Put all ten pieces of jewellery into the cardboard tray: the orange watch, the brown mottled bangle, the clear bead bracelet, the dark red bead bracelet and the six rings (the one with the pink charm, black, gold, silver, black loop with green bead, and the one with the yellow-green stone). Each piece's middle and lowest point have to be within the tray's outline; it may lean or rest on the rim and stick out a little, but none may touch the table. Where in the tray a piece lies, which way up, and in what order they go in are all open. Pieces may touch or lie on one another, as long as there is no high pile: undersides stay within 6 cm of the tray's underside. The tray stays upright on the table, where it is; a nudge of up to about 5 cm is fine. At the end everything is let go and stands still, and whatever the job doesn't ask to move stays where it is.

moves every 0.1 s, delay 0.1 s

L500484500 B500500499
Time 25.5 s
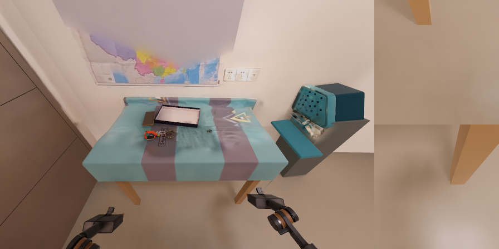C542 R605717318499584554600502499072e614646203 L399725294501586552600499501072e393644182 E500542

R498502499 L502469498
R498502499 L502453498502500500495
L502443499503500500495
L502441498501500500494
R499501499 L502439499501500500495
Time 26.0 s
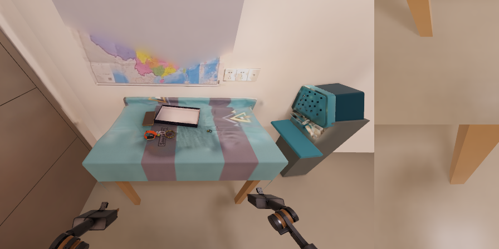C542 R605717318499584554600502499072e614646203 L399705295501584554600499501069e392643178 E500542

L502439500502500500494
L502440500502500500495
L503439500502500500494
L502439501503500500495
L498438505503500500494
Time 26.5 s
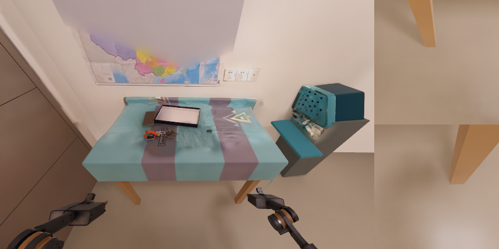C542 R605717318499584554600502499072e614646203 L399669294500583556600500501059e391645187 E500542

L494439508503500499495
L486442515502498499495
L478444521500495500500
L468451528498491499500
L462457532496489498500
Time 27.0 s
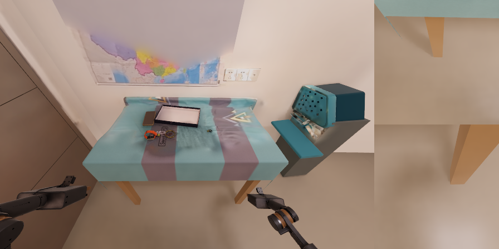C542 R605717318499584554600502499072e614646203 L391639299498583555600499505052e389646220 E500542

L456464535495488499500
L454470537495488499500e488469561
L452474535494488499500e486467551
L453474535495488499500
L454475535495489499500
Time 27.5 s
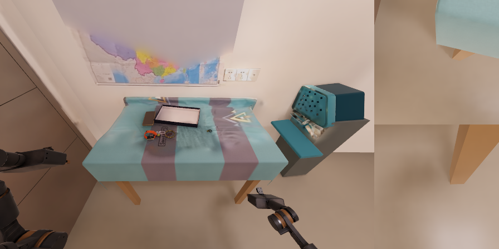C542 R605717318499584554600502499072e614646203 L367623317489589545597499526052e379630255 E500542

L454477533494489498500
L462481527495491499500
L470484522496493499500
L485492511498496499500
L496498503
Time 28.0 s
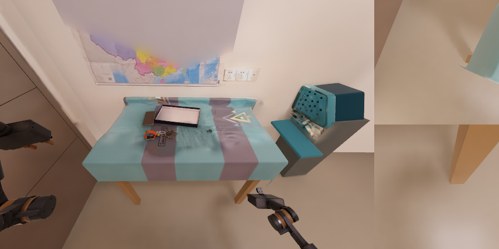C542 R605717318499584554600502499072e614646203 L346612331485592535591500541052e369614270 E500542

L501502500
L502502500
L502502500
L501502500
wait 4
B503496495
B505492490
B508488485
B510484482
B511483481
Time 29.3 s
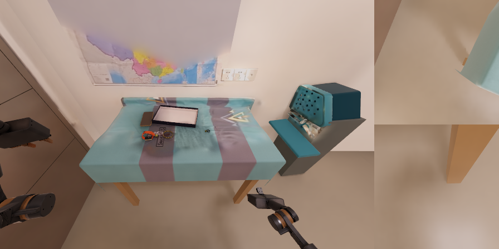C541 R604711324500584554600502497072e611640209 L344606342485592536592499540052e366607280 E500542

B511483481
B511483481
B511483481
B511483481
B511483481
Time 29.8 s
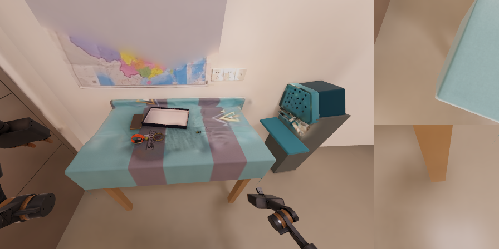C542 R601710321500584554600502496072e606639205 L341605342486592536592499539052e362606280 E500542

B511483481
B510483481
B510483480
B511483480
B511483480
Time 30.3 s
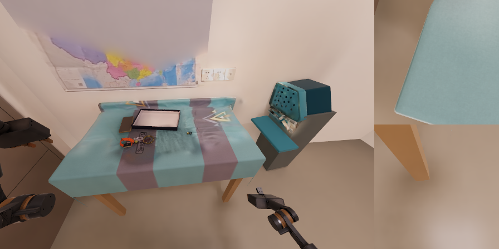C542 R609716323499584554600502498072e617645207 L349611338485592535591499541052e371612276 E500542

B511483481
B511483481
B511483481
B511484481
B511484481
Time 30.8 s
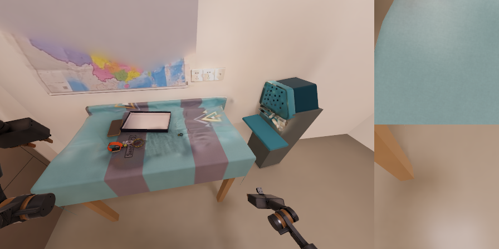C542 R603715320500584554600502497072e609643205 L344609340485592536592499539052e365610278 E500542

B511484481
B511483481
B511483481
B511483481
B511483481
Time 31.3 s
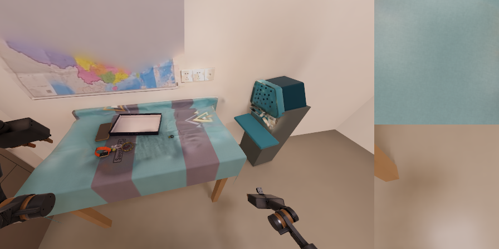C542 R602715325499584554600502499072e611644210 L342610339485592535591499541052e365611278 E500542

B511483481
B511483481
B511483481
B511484480
B511484480
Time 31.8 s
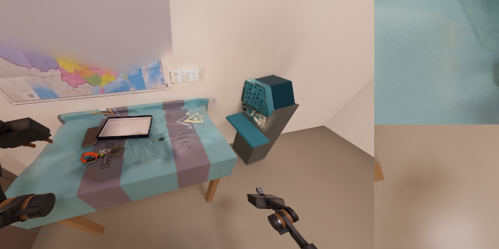C542 R607712325500584554600502497072e614641209 L347607342485592536592499540052e369608281 E500542

B511484480
B511484481
B511483481
B511483481
B511483481
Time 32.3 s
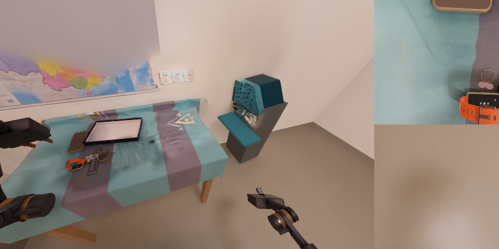C542 R605717322499584554600502498072e613646206 L346612338485592535591499541052e368613276 E500542

B511483481
B511484481
B511484481
B511484481
B511484481
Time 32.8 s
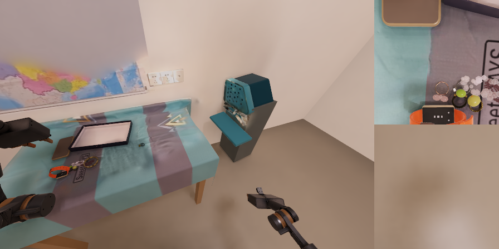C542 R607714323499584554600502498072e614643208 L347609340485592536592499540052e369610278 E500542

B511483481
B511483481
B511483481
B511484480
B512484480
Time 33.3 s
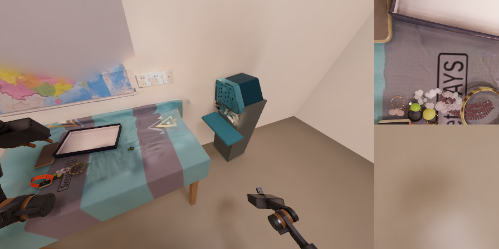C542 R604713323499584554600502498072e612642208 L344608338485592535591499541052e366609277 E500542

B512484481
B512484481
B511484481
B511484481
B511484481
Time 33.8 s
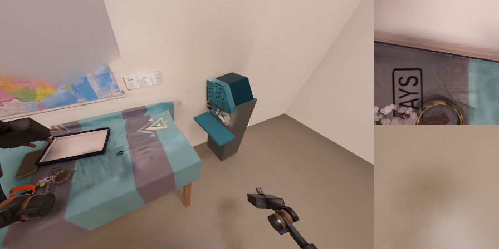C542 R603713325499584554600502498072e611642209 L344607340485592535591499541052e366608279 E500542

B511483481
B511483481
B511483481
B511484481
B511484481
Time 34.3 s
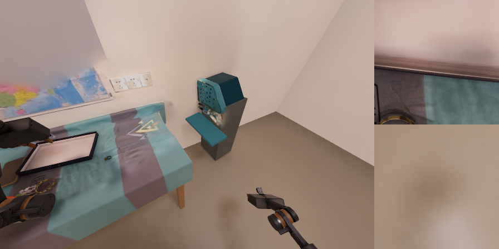C542 R605714325499584554600502498072e614642209 L346608339485592535591499541052e368609278 E500542

B511484481
B511484480
B511484481
B511484481
B512484481
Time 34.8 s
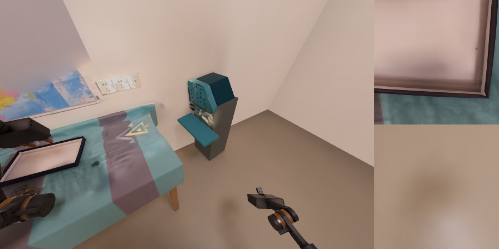C542 R603715327498584554600502501072e614644211 L343610335484592535590499543052e367611274 E500542

B512484481
B512484481
B511484481
B511484481
B511484481
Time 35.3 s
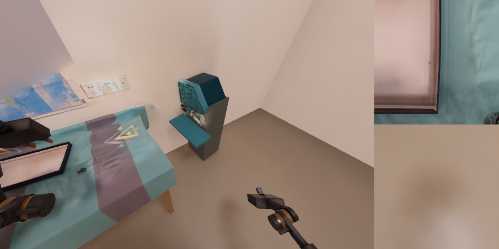C542 R604715322500584554600502497072e611644206 L344610339485592536592499540052e366611277 E500542

B511484481
B511484480
B511484480
B508488486
B505492491
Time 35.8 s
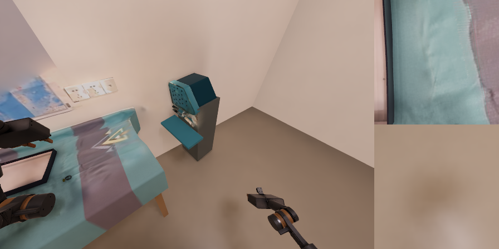C542 R608719324499584554600502498072e616648209 L349613339485592535591499541052e371614278 E500542

B503496496
hold
hold
hold
hold
E885476
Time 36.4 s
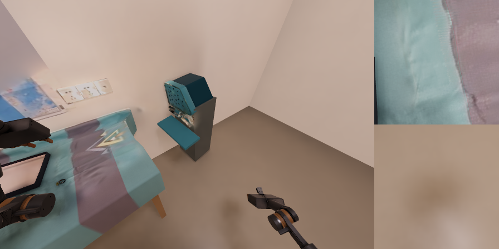C542 R603711320500584554600502497072e610640204 L344606337485592536592499540052e365607275 E500542

E885476
E842490
E769499
E699499
E627499
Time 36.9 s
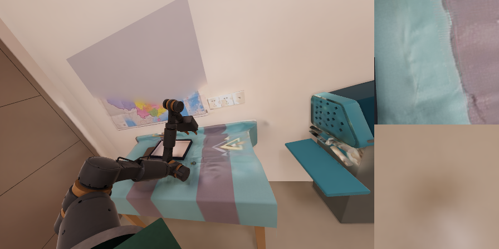C528 R628716215541584535563502422072e545645134 L473610423517592534590499456052e440611367 E552537

E555500
E512500
hold
hold
L484501509500496500500
L469501519500492500500
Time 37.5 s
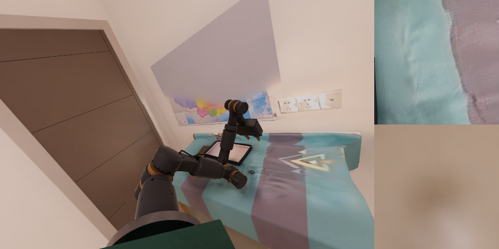C518 R607715160552584514523502403072e497643124 L556609416530592524563499422052e502610379 E577537

L455501528500487501500
L445500534500484501500
L441500532500484500500
L439501530501484500500
L439501525501484500500
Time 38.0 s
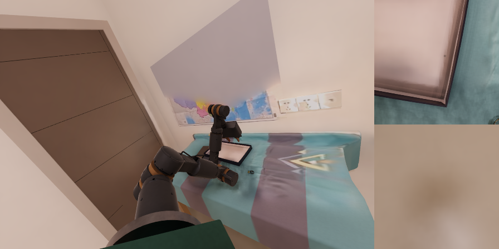C518 R607715160552584514523502403072e497643124 L530609431523593530581499441052e492613385 E577537

L436500520500485500500
L435500514500486500500
L434500510500486500500
L433500508500486501500
L434500507500486500500
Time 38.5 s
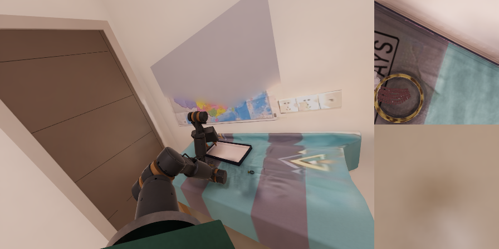C518 R607715160552584514523502403072e497643124 L494610439514593535594499465052e477616390 E577537

L446500505501488500500
L455501504500490500500
L476500502500495500500
L495500500
Le495500501
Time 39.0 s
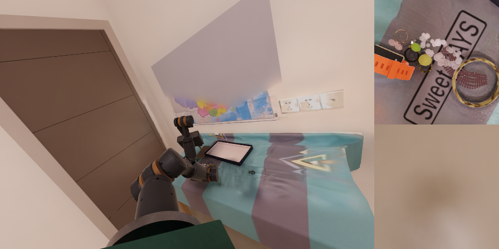C518 R607715160552584514523502403072e497643124 L472610441507592538598500482052e467617392 E577537

Le495500502
hold
hold
hold
L494507502495487499500
L488514504491474497500
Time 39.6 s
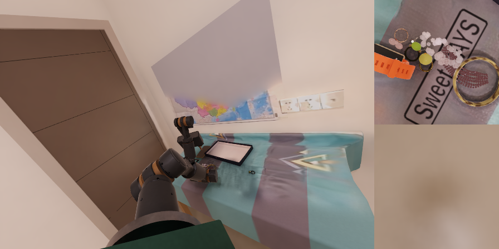C518 R607715160552584514523502403072e497643124 L471610441506593537599499486052e467617392 E577537

L487517504491471496500
L487517504490470496500
L487517504490471496495
L487516504491471495495
L487517504490471495500
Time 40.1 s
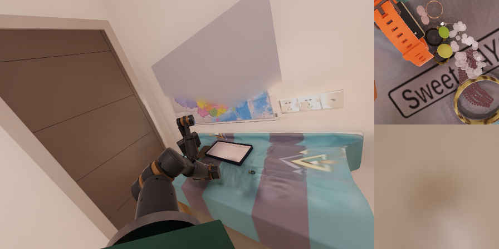C518 R607715160552584514523502403072e497643124 L464618443497598522593495536049e471616391 E577537

L487517504490471496500
L487516504490470496500
L488516504490470495500
L493509503495484497500
L499501501499497499500
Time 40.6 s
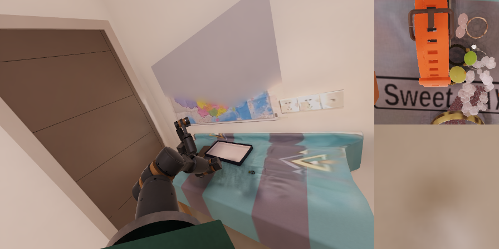C518 R607715160552584514523502403072e497643124 L457628445500600501557499582048e475612394 E577537

Le504498500
hold
hold
hold
hold
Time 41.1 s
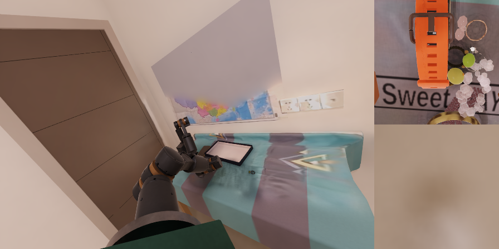C518 R607715160552584514523502403072e497643124 L457628445501600501556499583048e476611394 E577537

L499511499500499501500
L498522497500498501500
L499521497
L500516499
L500514499
L500514499
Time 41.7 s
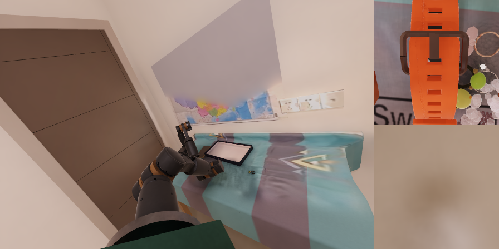C518 R607715160552584514523502403072e497643124 L456636445500600501554499584048e476615390 E577537

L500508499
hold
L500500500500500500460
L500500500500500500460
L500500500500500500469
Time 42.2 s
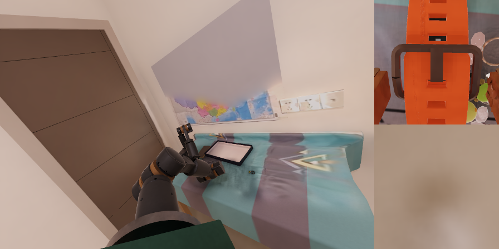C518 R607715160552584514523502403072e497643124 L456639445500600501554499584038e476617388 E577537

L500500500500500500480
L500500500500500500492
L500500500500500500495
L500500500500500500495
L500500500500500500495
L500496500
L500492500
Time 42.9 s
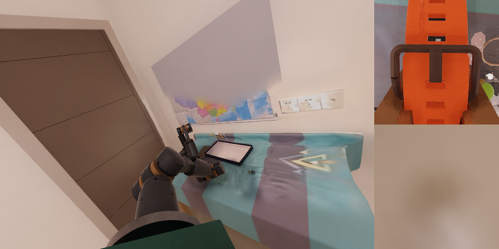C518 R607715160552584514523502403072e497643124 L456639445500600501554500584012e476616389 E577537

L500486500
L500481501
L500479501
L500478501
L500488501
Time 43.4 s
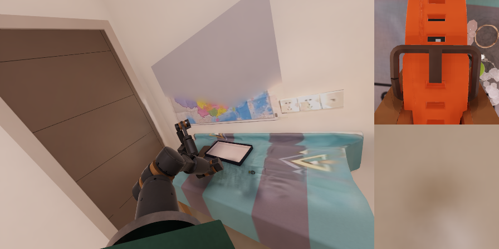C518 R607715160552584514523502403072e497643124 L456631444500600500554500584012e476613392 E577537

L500497501
hold
hold
L517499502500510500490
L533498503500520500490
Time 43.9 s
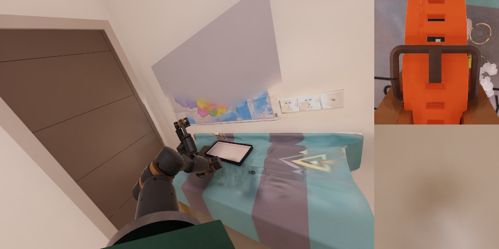C518 R607715160552584514523502403072e497643124 L457628445500600501556499583012e477611394 E577537

L544499504500526500490
L551500505500529500490
L554500505500530500490
L552500505500530500490
L554500505500530500490
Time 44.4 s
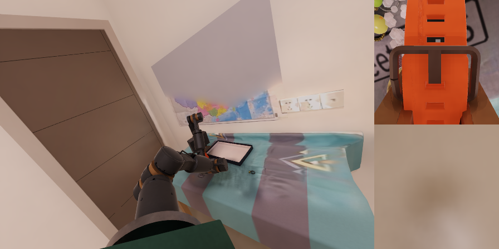C518 R607715160552584514523502403072e497643124 L482628448500600501590499544012e483610392 E577537

L554500504500530500490
L555500505500530500490
L556500505500529500490
L557499505500530500490e507483511
L555499505500530500490e505480514
